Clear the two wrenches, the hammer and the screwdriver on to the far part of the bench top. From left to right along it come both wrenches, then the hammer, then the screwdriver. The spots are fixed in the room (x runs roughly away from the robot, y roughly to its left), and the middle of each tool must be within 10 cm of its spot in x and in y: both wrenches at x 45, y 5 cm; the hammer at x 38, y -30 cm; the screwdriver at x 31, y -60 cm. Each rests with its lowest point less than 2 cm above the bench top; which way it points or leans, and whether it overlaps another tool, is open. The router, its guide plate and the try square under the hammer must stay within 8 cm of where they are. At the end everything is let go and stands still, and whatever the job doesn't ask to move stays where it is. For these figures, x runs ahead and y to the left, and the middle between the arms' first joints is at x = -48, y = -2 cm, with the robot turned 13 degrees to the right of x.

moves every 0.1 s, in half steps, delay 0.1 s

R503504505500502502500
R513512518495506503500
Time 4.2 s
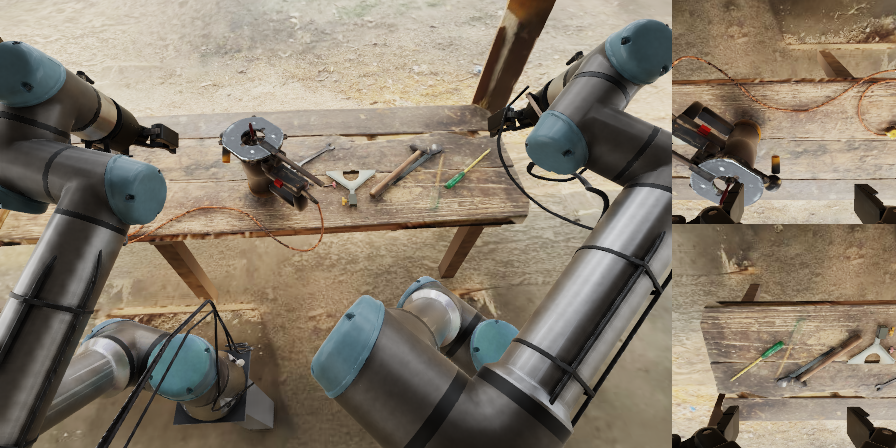C557 R590631392496587548400498494088 L409632379499588547400501496088

R528528539490514509500
R544550566484522513500
R560574593479530519500
R569604619472538522500
R572636642468546523500
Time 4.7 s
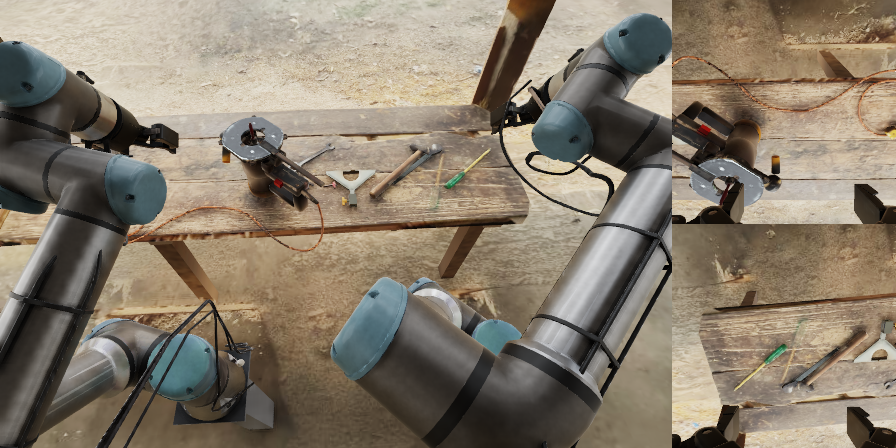C557 R594636399495590543400493503088 L409632379499588547400501496088

R569670657464552522500
R561702670460558520500
R543664633469546515500
R531686633468548511500
R519708629466548509500
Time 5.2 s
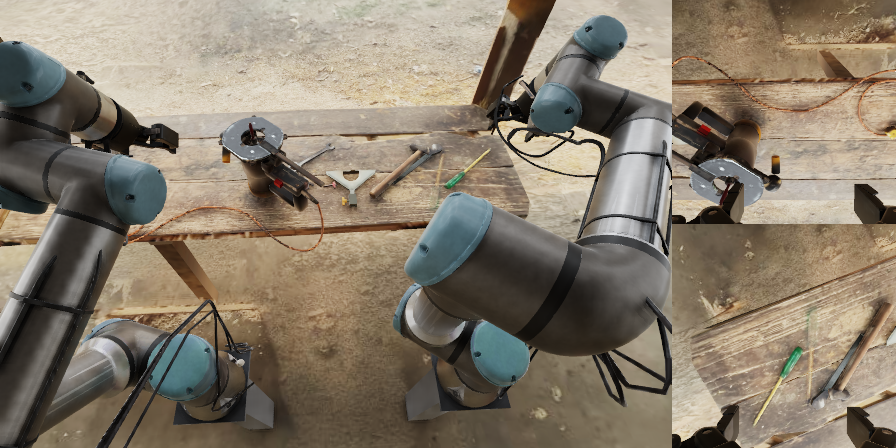C557 R604660421493596528406485530088 L409632379499588547400501496088

R506740633464552506500
R501696602471542503500
R490710596471542501500
R482714584474542498500
R475722577474542496500
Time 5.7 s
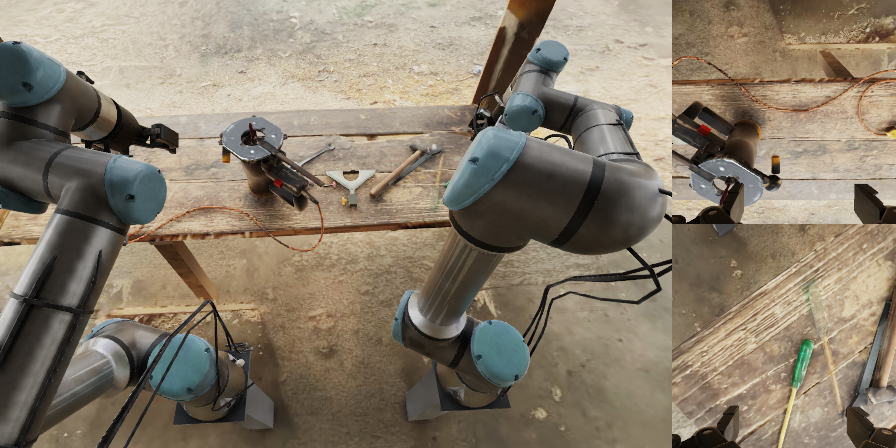C557 R605691438495599513417489554088 L409632379499588547400501496088

R471716566477540494500
R471690550479534494500
R476644535485526495500
R484596522490516496500
R490556513494508497500
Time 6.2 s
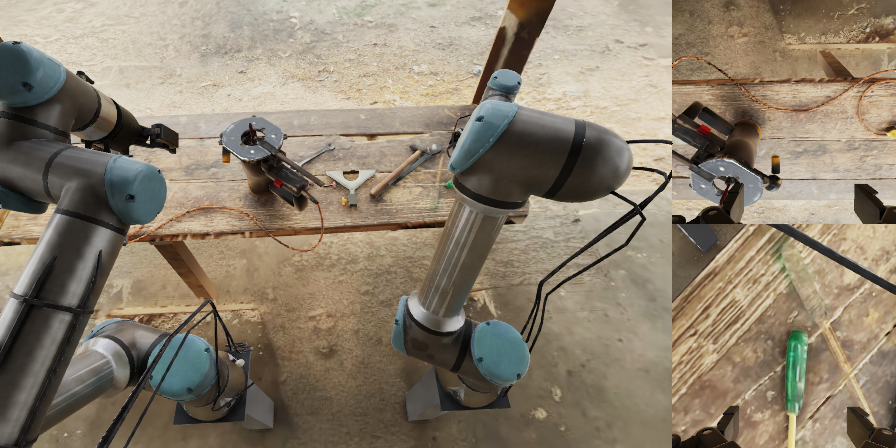C557 R602721447499600502428498570088 L409632379499588547400501496088

R495528507
R497514504
R500506502
hold
hold
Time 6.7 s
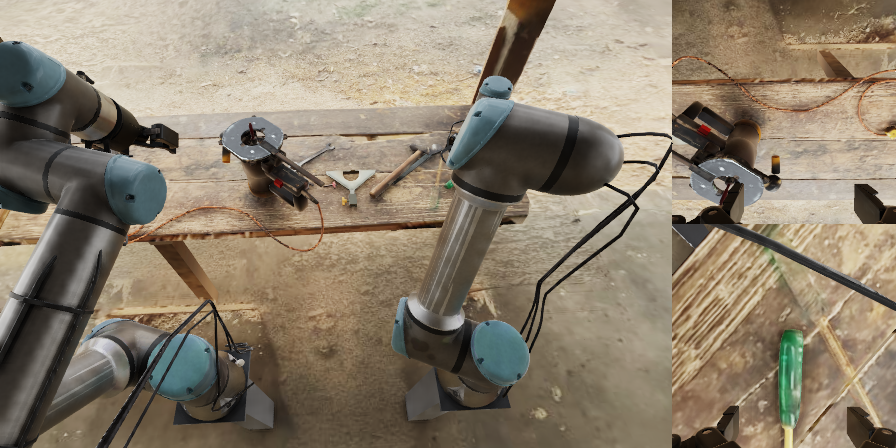C557 R601726448500600500430500571088 L409632379499588547400501496088

hold
R500504502500502500460
R500508500500502500460
R500510500500502500460
R500512500
R498514498500502500472
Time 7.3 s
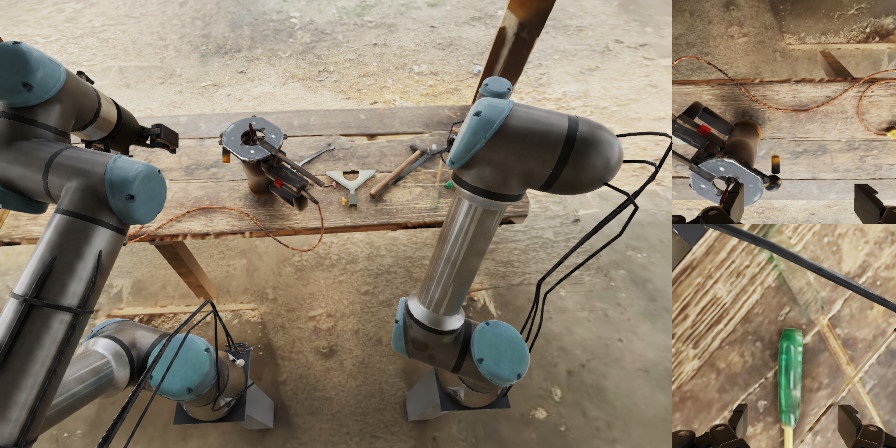C557 R601726449500600500430500572069 L409632379499588547400501496088

R499514496500502500486
R499514496
R499512496
R499510496
R499510496500502500500
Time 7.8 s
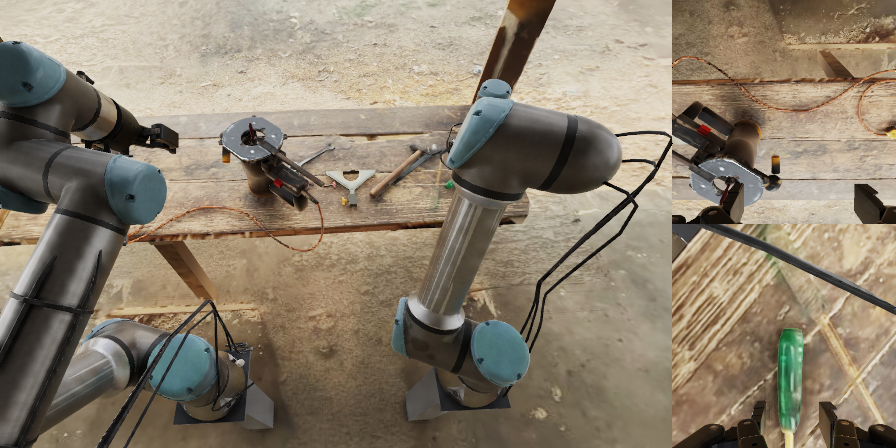C557 R601728448500600500431500572048 L409632379499588547400501496088

R498510498
R498510498
R498510498
R499510496
R499510496500502500500
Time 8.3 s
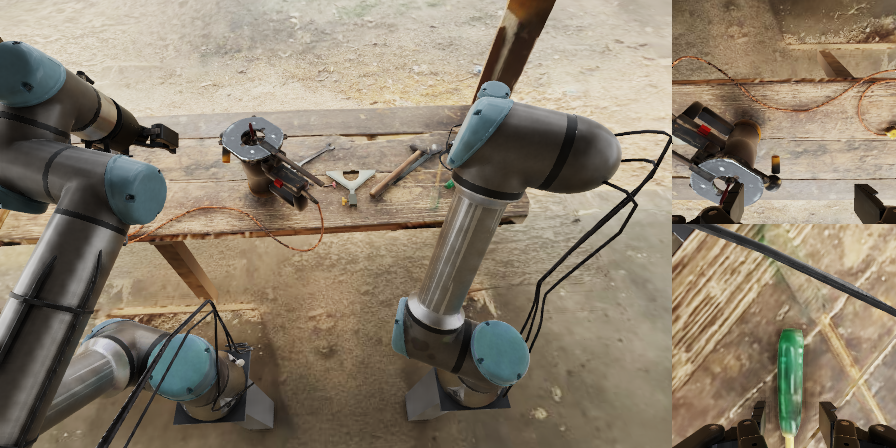C557 R601729448500600500432500573048 L409632379499588547400501496088

R499510496
R499510496
R498508498
R498506498
R500504498
